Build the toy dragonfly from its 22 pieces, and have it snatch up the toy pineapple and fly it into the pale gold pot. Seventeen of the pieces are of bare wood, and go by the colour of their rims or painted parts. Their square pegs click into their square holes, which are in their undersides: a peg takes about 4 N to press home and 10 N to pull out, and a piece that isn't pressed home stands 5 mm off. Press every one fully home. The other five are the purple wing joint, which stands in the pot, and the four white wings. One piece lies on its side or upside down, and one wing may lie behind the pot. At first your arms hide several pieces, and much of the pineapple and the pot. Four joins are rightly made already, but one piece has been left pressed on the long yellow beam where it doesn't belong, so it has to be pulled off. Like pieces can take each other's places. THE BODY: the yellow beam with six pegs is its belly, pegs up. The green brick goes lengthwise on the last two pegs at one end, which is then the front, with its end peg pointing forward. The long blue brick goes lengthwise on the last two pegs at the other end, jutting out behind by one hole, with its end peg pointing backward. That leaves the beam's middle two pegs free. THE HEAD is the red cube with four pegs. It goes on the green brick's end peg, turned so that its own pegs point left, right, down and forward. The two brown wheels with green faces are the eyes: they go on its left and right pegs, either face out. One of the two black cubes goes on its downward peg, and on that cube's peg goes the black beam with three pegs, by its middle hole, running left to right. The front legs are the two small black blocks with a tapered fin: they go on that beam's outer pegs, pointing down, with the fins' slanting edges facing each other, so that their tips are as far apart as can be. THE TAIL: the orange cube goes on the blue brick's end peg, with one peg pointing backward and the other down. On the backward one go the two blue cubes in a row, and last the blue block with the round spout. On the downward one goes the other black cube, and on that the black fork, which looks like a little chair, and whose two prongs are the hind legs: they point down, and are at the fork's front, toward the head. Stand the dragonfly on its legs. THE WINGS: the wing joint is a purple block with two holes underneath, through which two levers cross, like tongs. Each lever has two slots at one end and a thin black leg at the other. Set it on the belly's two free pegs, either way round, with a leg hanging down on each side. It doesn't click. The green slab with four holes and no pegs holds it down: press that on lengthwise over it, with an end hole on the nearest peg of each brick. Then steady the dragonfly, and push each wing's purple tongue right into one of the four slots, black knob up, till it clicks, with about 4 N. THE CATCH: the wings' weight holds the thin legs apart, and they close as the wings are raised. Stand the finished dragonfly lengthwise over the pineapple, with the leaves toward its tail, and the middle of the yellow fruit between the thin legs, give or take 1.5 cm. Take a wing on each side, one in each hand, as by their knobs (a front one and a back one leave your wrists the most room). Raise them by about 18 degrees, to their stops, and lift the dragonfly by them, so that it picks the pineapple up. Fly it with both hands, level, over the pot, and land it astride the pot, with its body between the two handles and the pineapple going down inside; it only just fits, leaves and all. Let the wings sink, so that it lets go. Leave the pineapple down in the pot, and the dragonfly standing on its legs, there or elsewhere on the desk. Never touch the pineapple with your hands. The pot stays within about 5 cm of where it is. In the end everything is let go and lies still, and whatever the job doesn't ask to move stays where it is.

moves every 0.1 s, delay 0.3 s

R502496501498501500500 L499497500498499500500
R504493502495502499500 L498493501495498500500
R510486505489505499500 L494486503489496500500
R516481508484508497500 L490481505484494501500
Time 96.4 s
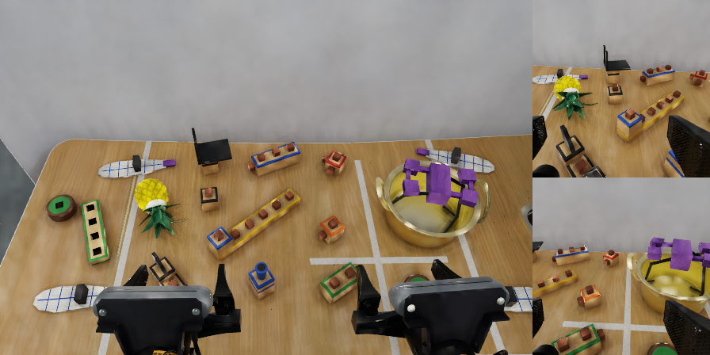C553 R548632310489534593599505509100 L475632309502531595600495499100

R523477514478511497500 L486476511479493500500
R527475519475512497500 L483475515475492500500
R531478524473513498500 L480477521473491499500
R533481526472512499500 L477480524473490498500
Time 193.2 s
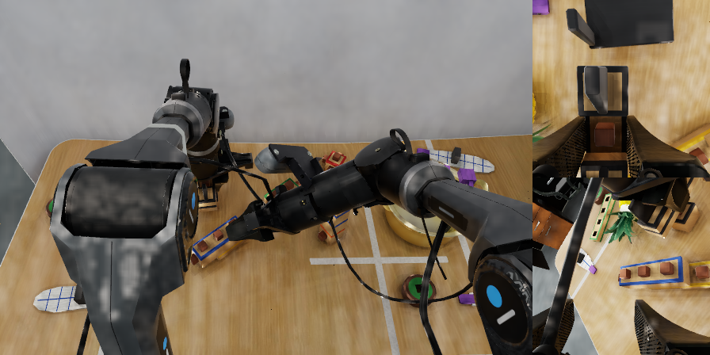C553 R493635326421561502553566553050 L476654359498599516599500514031

L501498502
L500498502
L500499502
hold
hold
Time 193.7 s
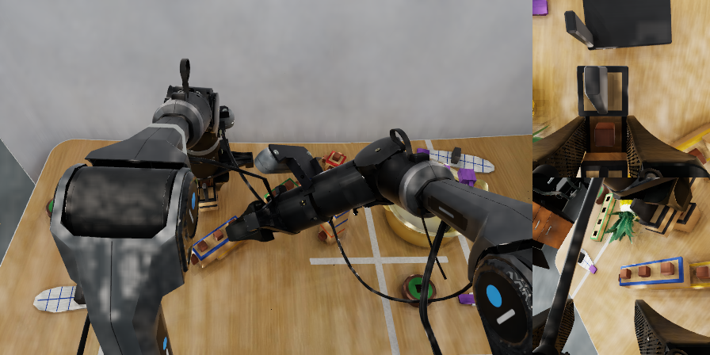C553 R493635326421561502552566554050 L476654359498599517599500514031

hold
L500501499
L500502498
L500503498
L500504498
L500506497
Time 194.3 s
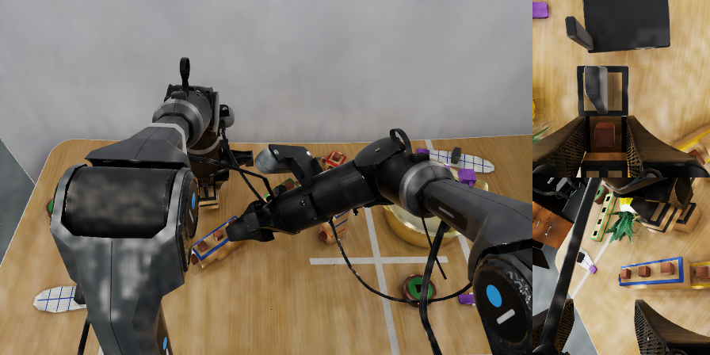C553 R493635326421561502552566554050 L476653360498598517599499514031

L500507496
L500507496
L500508496
L500507496
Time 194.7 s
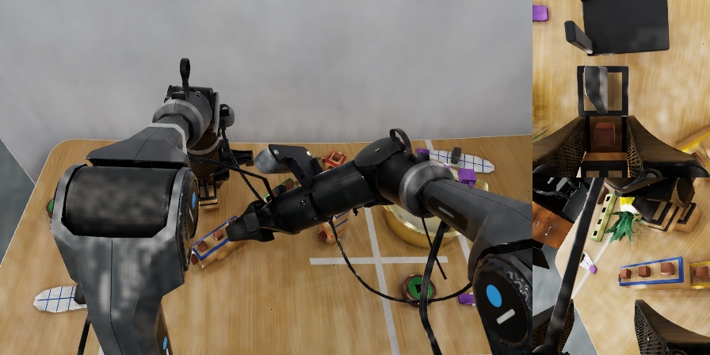C553 R493635326421561502552566554050 L476654360498598518599499514031

L499507495
L499506496
L499506495
L500505495
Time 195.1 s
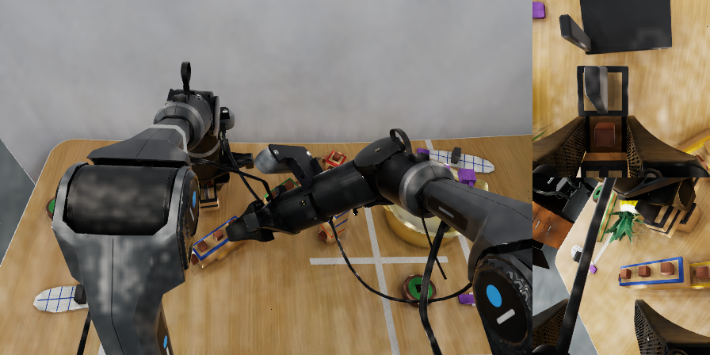C553 R493635326421561502552566554050 L476655360498598518599499514031

L500505494
L500506494
L499506494
L499505494
L499505495
L500505495
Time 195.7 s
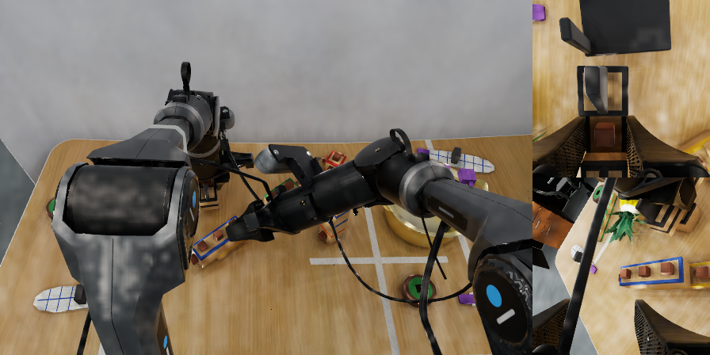C553 R493635326421561502552566554050 L476655360498598519599499514031

L500505495
L500504495
L499504495
L499504495
L499504495
L500504496
L500504496
L500504496
L499504496
L499504496
L500504496
L500500496
L500496497
L500495496
L500493496
L500494498
L500494499
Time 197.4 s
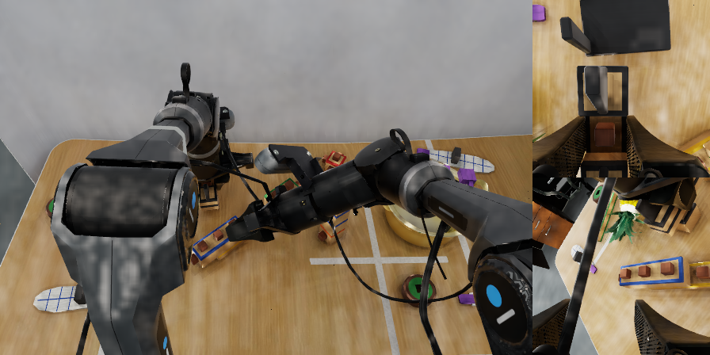C553 R493635326421561502552566554050 L476655360498598520599499514031

L500492502
L500491506
L500490507503500500490
L500489508504500500490
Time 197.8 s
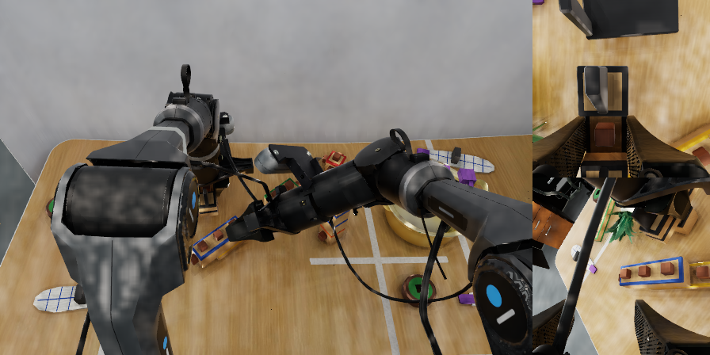C553 R493635326421561502552566554050 L476656357498599515599500514031

L500490508503500500490
L500491507503500500490
L500492506
L500495503
L500496502
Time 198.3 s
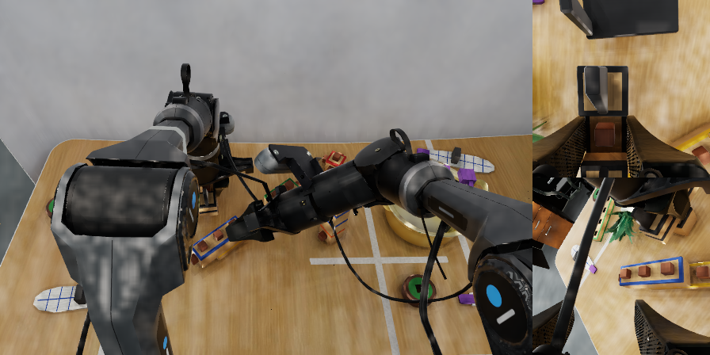C553 R493635326421561502552566554050 L476655358498599515599500514031

L500497501
hold
hold
hold
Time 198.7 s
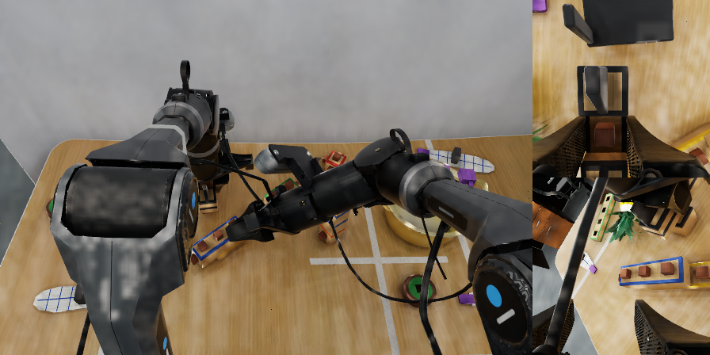C553 R493635326421561502552566554050 L476654359498599516599500514031

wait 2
L500501500
L499502500
L499503500
L499504500
L500506500
L500507499
L500508499
L500509498
L500508499
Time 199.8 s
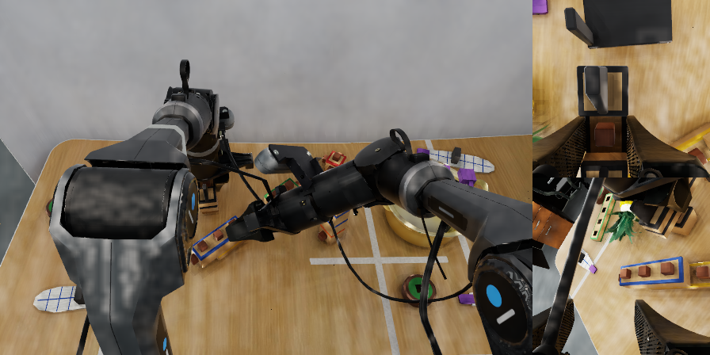C553 R493635326421561502552566554050 L476654359498599517599499514031

L500508499
L500507499
L500507498
L500507498
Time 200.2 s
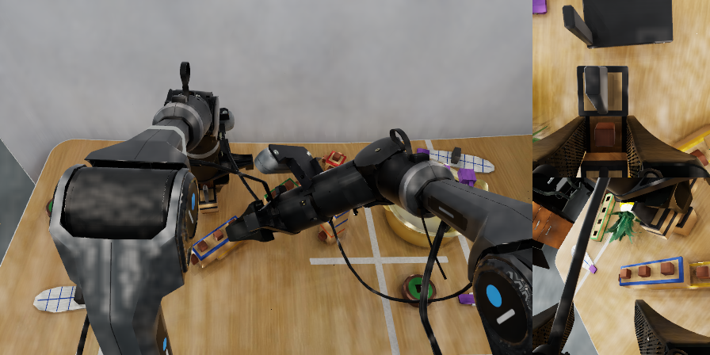C553 R493635326421561502552566554050 L476654359498598518599499514031

L500507498
L500506499
L500505499
L500504499
L500504499
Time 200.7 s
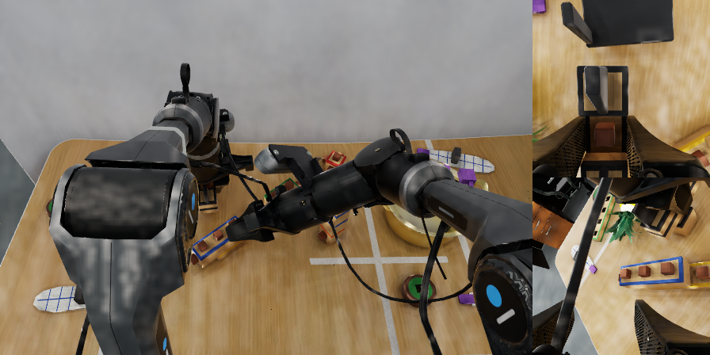C553 R493635326421561502552566554050 L476655359498598518599499514031

L500504499
L500504499
L500504499
L500503499
L500503499
L500503499
L500503499
L500503499
L500503499
L500503499
L500503499
L500499499
L500495500
L499494500
L499492500
L499493500
L499493500
L499493500
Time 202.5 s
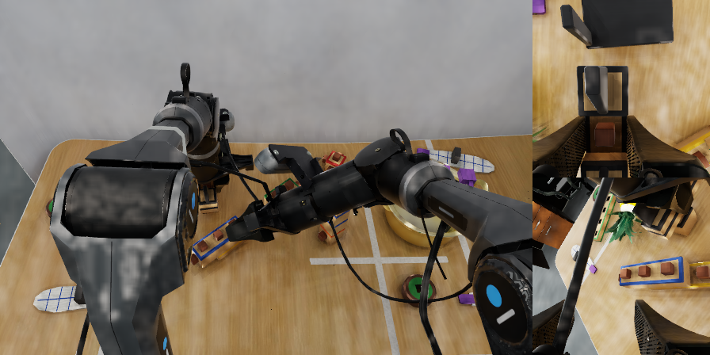C553 R493635326421561502552566554050 L476655359498598518599499514031

L499493500
L499493500
L499493500
L499493500
L500493501
L500494503
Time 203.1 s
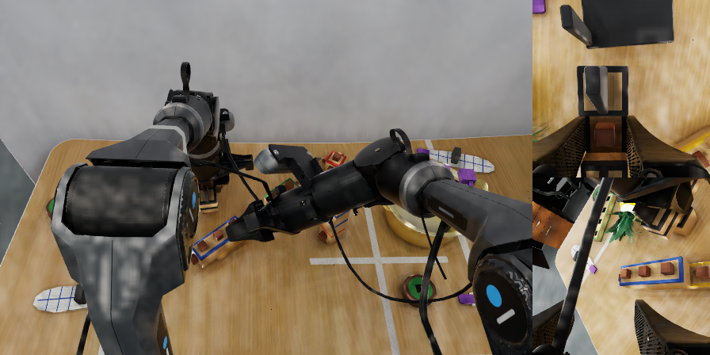C553 R493635326421561502552566554050 L476655359498599517599500514031

L500494503
L500495502
L500496501
L500497501
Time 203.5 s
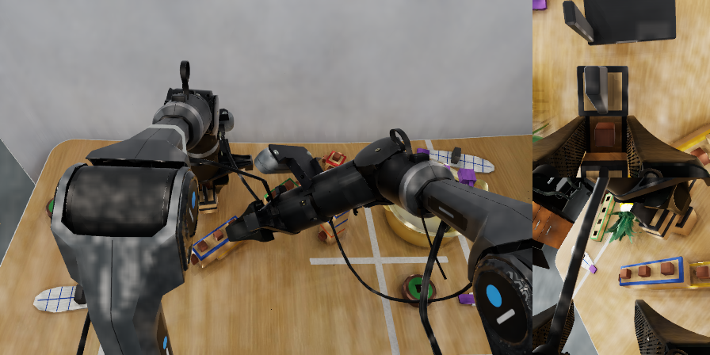C553 R493635326421561502552566554050 L476655358498599516599500514031

L500497501
hold
hold
hold
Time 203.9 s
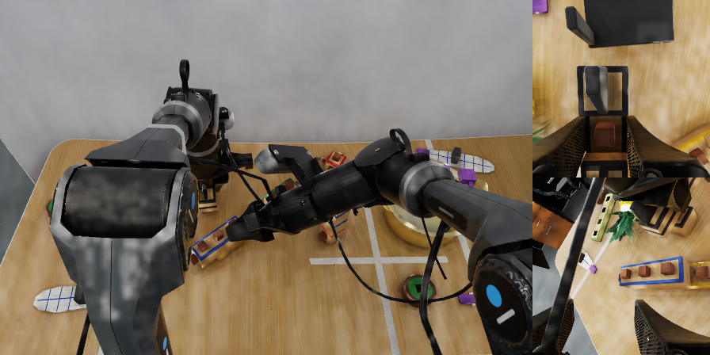C553 R493635326421561502552566554050 L476654359498599516599500514031

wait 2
L500501497501500501490
L500501495
L501502494
L501503495502500501490
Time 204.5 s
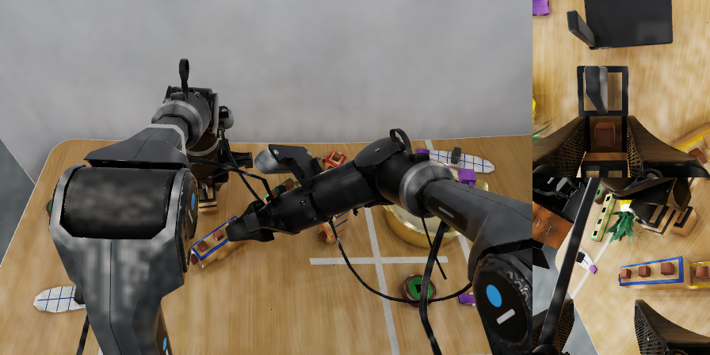C553 R493635326421561502552566554050 L476653359498599517599500514031

L500503497
L500503499
L501503500
L501503500
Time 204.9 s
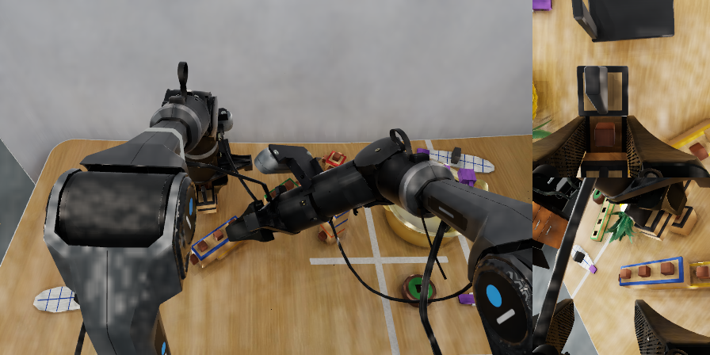C553 R493635326421561502552566554050 L476653357498598518599500515031

L501503500
L501502500
hold
hold
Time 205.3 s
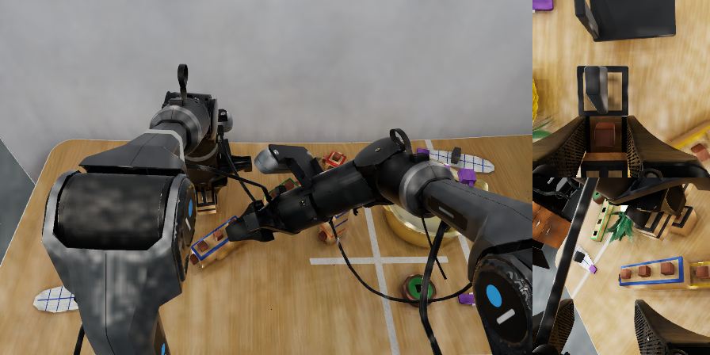C553 R493635326421561502552566554050 L476653357497598519599500515031

hold
hold
L500502500
L501503500
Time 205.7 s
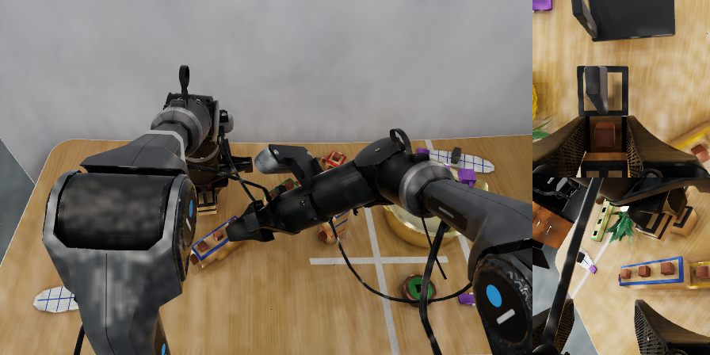C553 R493635326421561502552566554050 L476654357497598519599500515031

L501504500
L501505500
L500506499
L500507499
L500508499
L500508499
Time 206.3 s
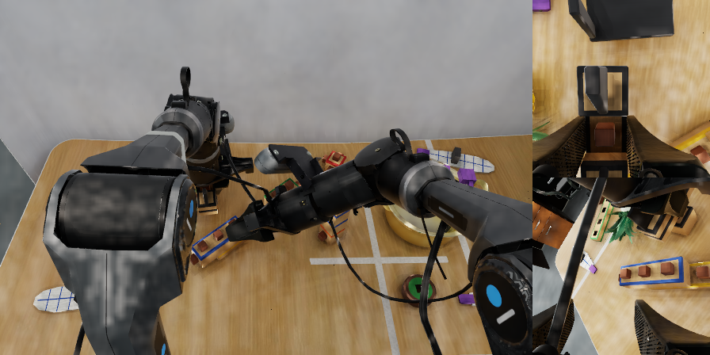C553 R493635326421561502552566554050 L476654357497598520599500515031

L499507499
L500506499
L499505499
L499505498
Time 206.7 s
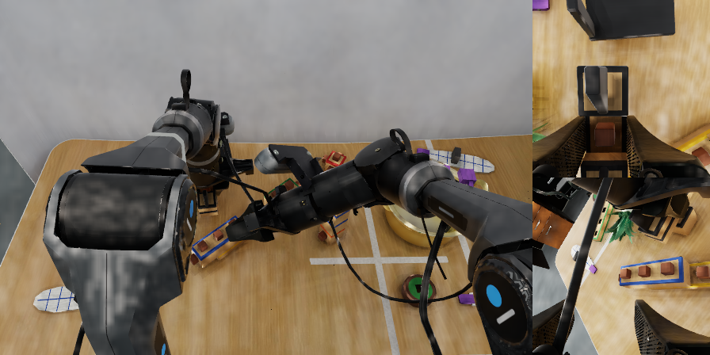C553 R493635326421561502552566554050 L476655357497598521599500515031

L500505499
L500504499
L500503499
hold
hold
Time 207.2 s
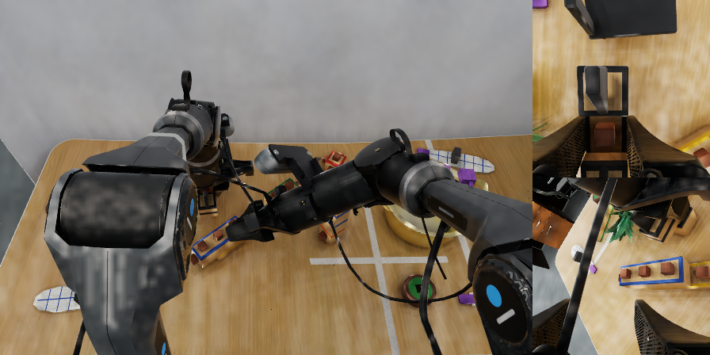C553 R493635326421561502552566554050 L476656357497598520599500515031

hold
L499503499498500500490
L499506499497500500490
L499510497496500500490
L499514494495500500490
L499514493495499500490
L500513492495499500490
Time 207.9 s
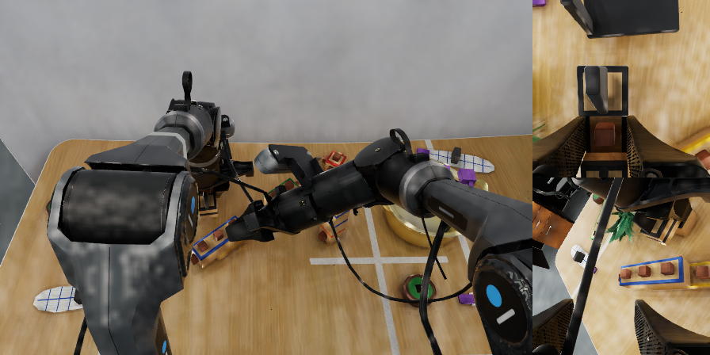C553 R493635326421561502552566554050 L476657357497598519599500515031

L500511492495500500490
L499511492495500500490
L499504497498500500490
L499497502501500500490
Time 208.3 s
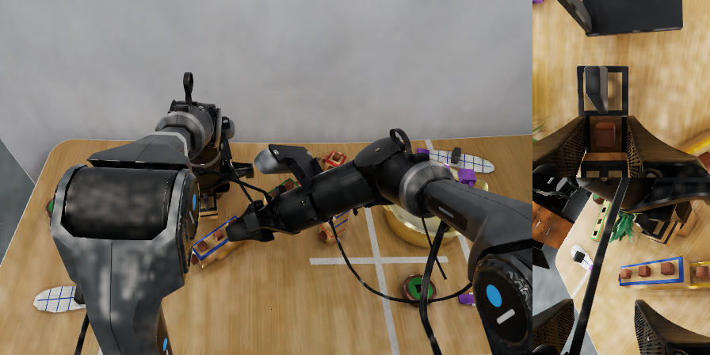C553 R493635326421561502552566554050 L476658357497598518599500515031

L499498502501500500520
L499498501501500500520
L499498501501500500513
hold
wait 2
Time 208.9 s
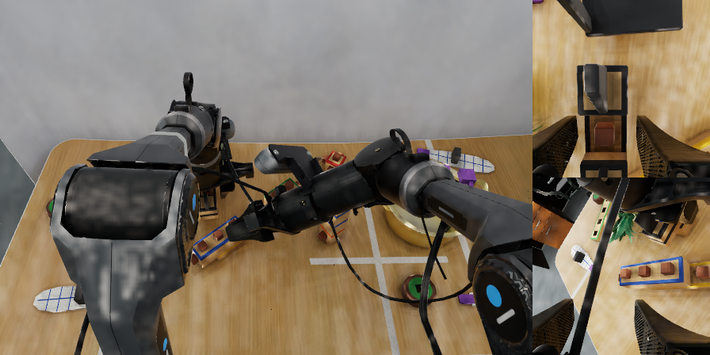C553 R493635326421561502552566554050 L476658357497598518599500515049

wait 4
R503494504502499498500
R506488508505498497500
R514476518510496492534
R522467525515495489534
R535465538521495484519
R544469547524495481500
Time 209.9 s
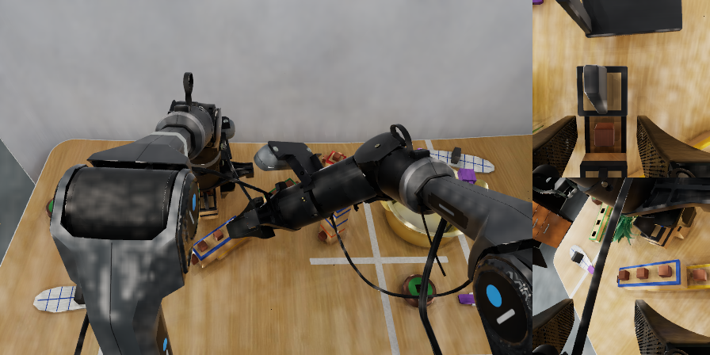C553 R494634328422563502553564556057 L476658357497598519599500515049

R553481555524495480500
R557490560523495480500
R562500560521494479500
R565503559520493478500
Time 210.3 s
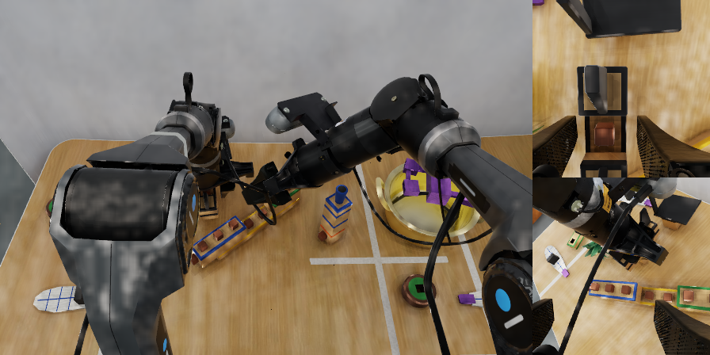C553 R504624341433573513558540571083 L476657357497598519599500515049

R563510554516493480500
R559516550513494482500
R547533542508494487500
R538546537504495491500
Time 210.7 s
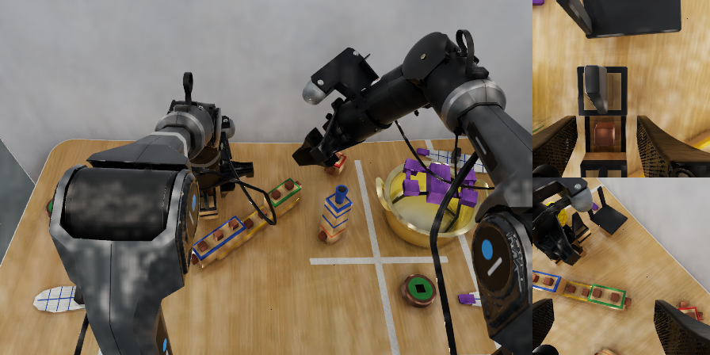C553 R523623360448581527558510581083 L476657357497598519599500515049

R527557530501497495500
R520561525499498498500
R514550519
R510539514500500500500
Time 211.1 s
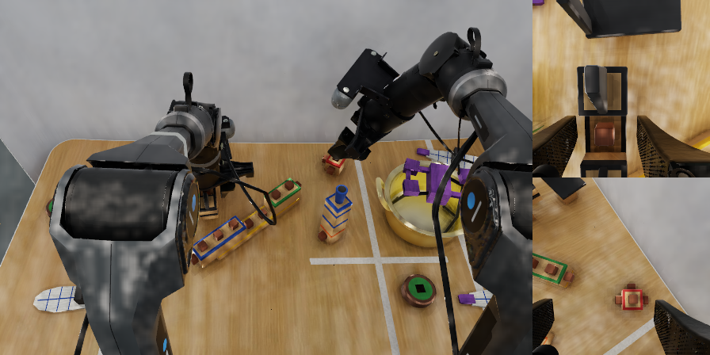C553 R537636372457586527553499585083 L476657357497598519599500515049

R507520510
R506508507
R505500505
R504498505
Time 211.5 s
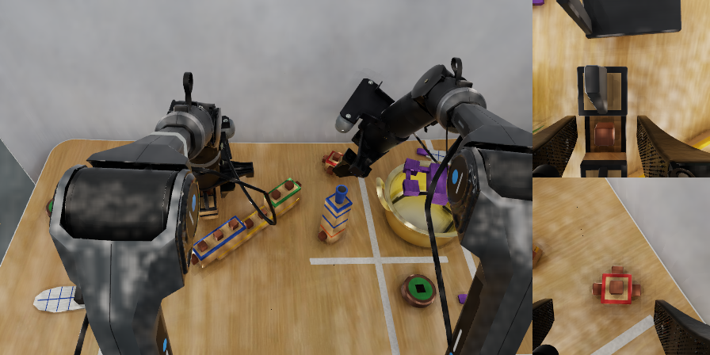C553 R541654376456587523551502586083 L476657357497598519599500515049

R504498504
R504498504
R503498503
R502498502
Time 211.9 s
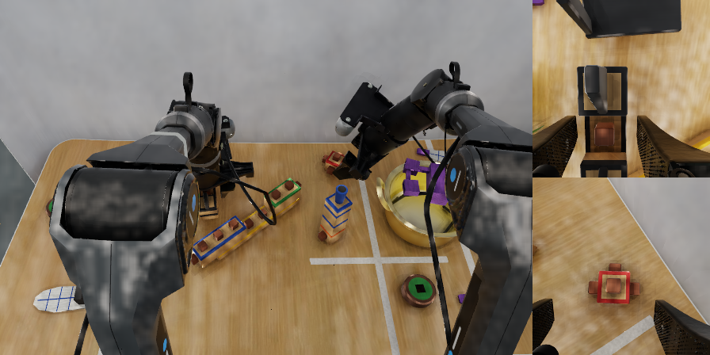C553 R541655377456587523550502586083 L476657357497598519599500515049

R501499501
hold
hold
hold
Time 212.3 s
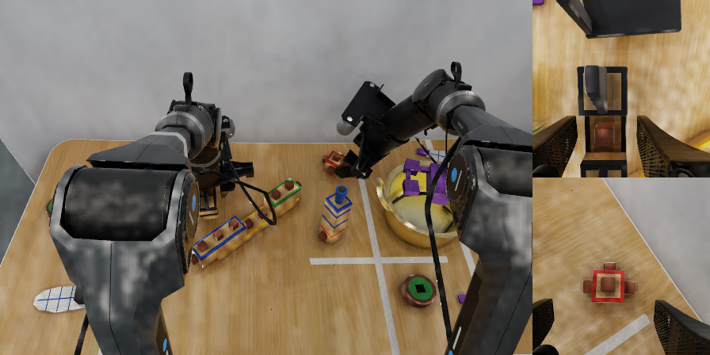C553 R542655378457587525551501586083 L476657357497598519599500515049

hold
R497503502500500500494
R494508503500500500494
R490515505
R487522506
R486524506
R487523505
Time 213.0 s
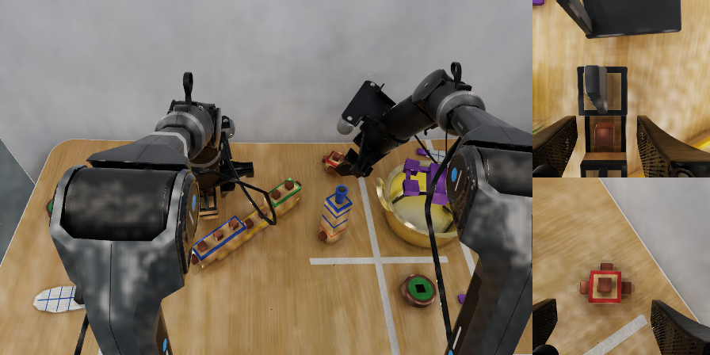C553 R542655379457586526552500585078 L476657357497598519599500515049

R490518504
R492513503
R494508502
R495505501
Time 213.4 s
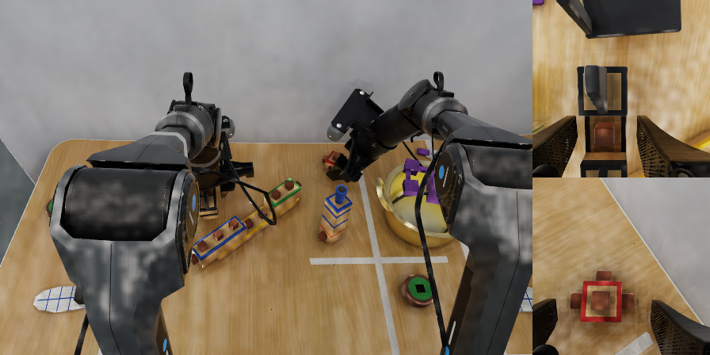C553 R539662380457587526552500585078 L476657357497598519599500515049

R496504500
R496503500
R496503500
R496503500
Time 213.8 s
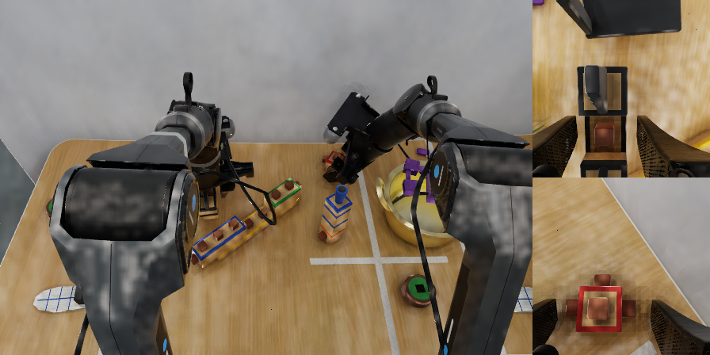C553 R538664381457587526552500585078 L476657357497598519599500515049

R497502500500500500463
R499501500500500500463
R500500501500500500478
R500500500500500500488
R500500500500500500488
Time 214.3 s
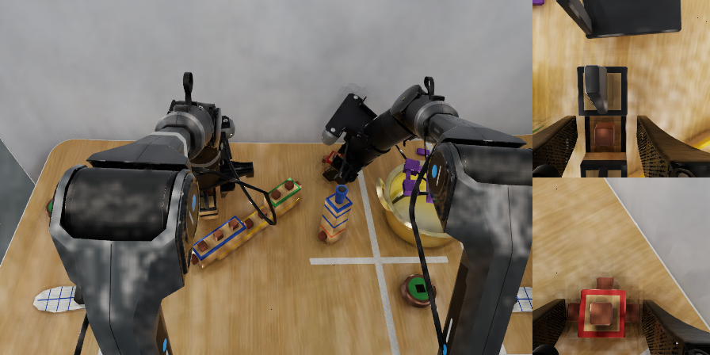C553 R537665381457587526552500586059 L476657357497598519599500515049

R500500500500500500488
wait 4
R500497500
R499494500
R499488500
R499482500
R499470498
R498459494501500501490
R494445488503500502490
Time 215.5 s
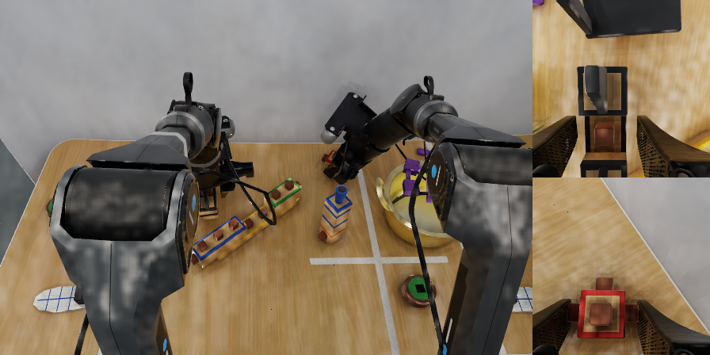C553 R537664382457587526552500585054 L476657357497598519599500515049

R491436483504501504490
R488428474504501505490
R486426466504501506490
R484427458504500507490
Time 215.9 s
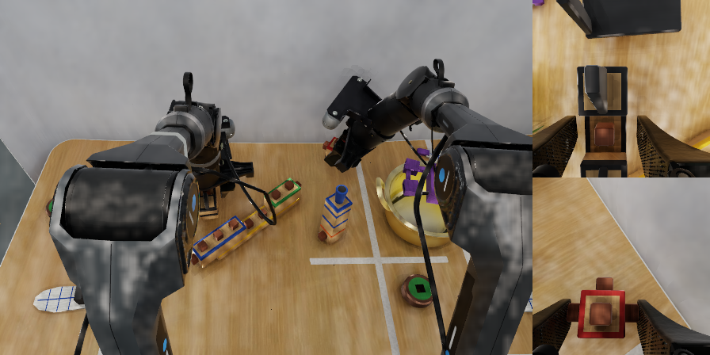C553 R536651381456585529553499585054 L476657357497598519599500515049

R483428453504500507490
R481438445503500507490
R479447439503500507490
R477465431502500506490
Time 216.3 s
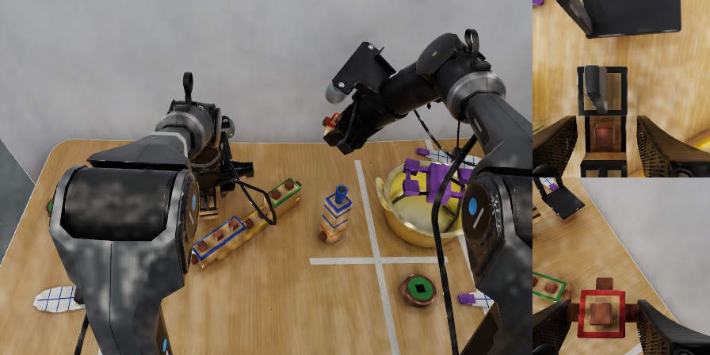C553 R532627371452580535554496584054 L476657357497598519599500515049

R477479426502500505490
R480501429501501504490
R483516435501501503490
R489536453499502501490
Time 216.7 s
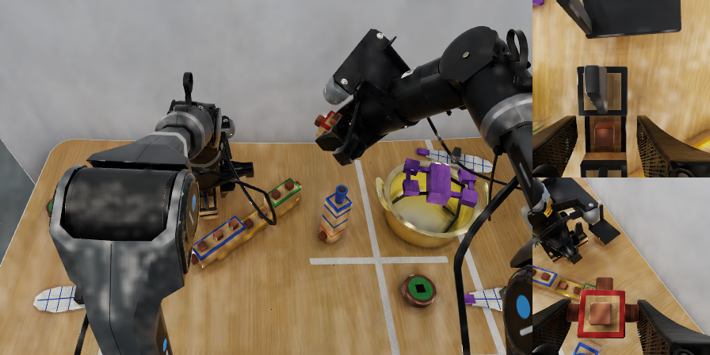C553 R525611351447576538554496584054 L476657357497598519599500515049

R493549467498502499490
R500564480496502496490
R504572486495502493490
R508573485495501491490
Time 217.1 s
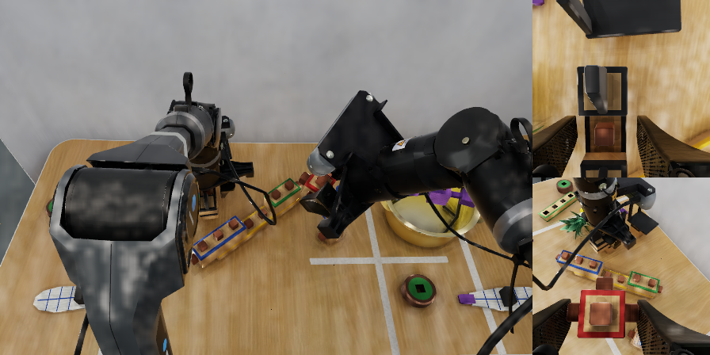C553 R519618330445575537554499584054 L476657357497598519599500515049

R511573482494501490490
R512562482495500491490
R511552484496500493490
R508537490498500495490
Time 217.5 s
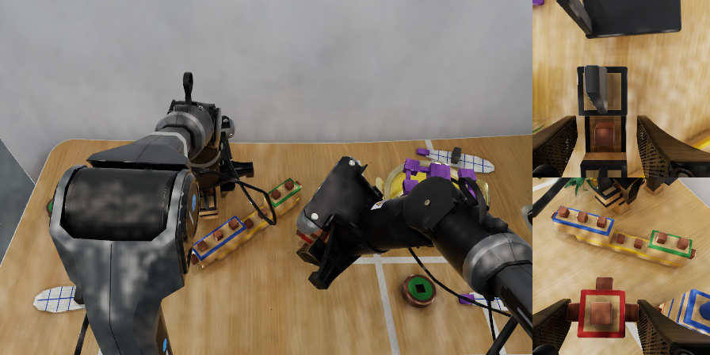C553 R520642323451581532556501583054 L476657357497598519599500515049

R505528494499500497490
R503519497
R502514498
R501509498
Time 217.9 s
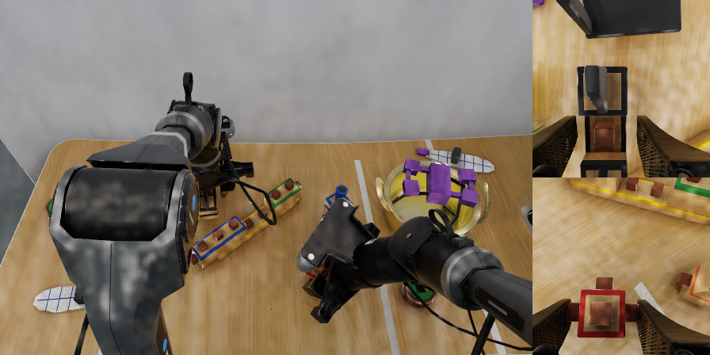C553 R523658318457586528556501583054 L476657357497598519599500515049

R501505498
R501503498
R501503497
R501503497
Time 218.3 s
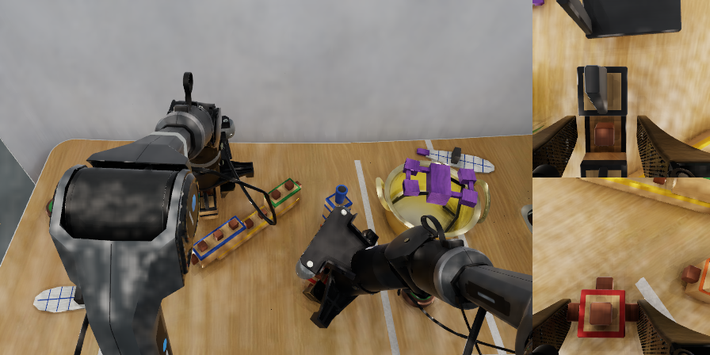C553 R524662318458586528556500583054 L476657357497598519599500515049

R500503497
R500502498
hold
hold
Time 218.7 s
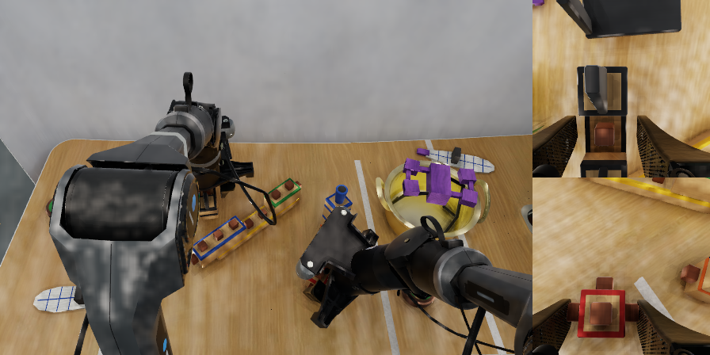C553 R524662318458586529556499583054 L476657357497598519599500515049

hold
R501503499
R503506498
R502507498
R501506500
R501504501
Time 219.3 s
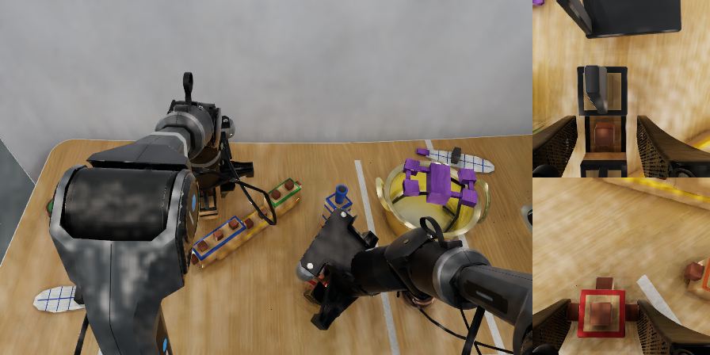C553 R524663318458587528555500583054 L476657357497598519599500515049

R501503501
R501502501
R501502501
R501502500
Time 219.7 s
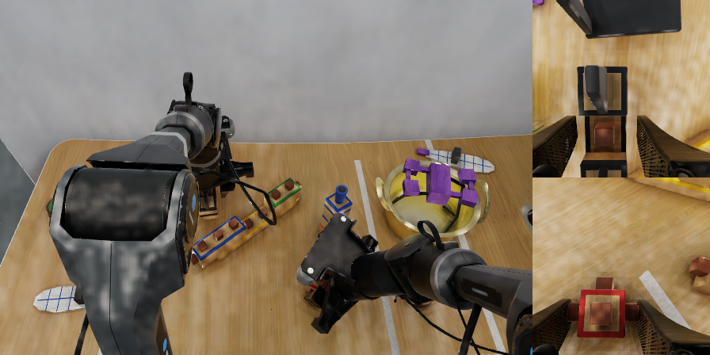C553 R524665317458587528555500583054 L476657357497598519599500515049

R501502500
R502502500
R502502500
R501502500
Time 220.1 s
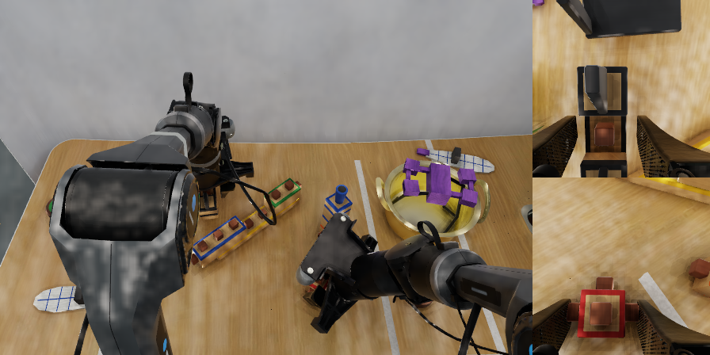C553 R524665318458586528555500583054 L476657357497598519599500515049

R501501500
R501501499
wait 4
R501501499499500499517
R500501499500500499517
R500500499495499492511
R498497499492499488500
R499496502492500488500
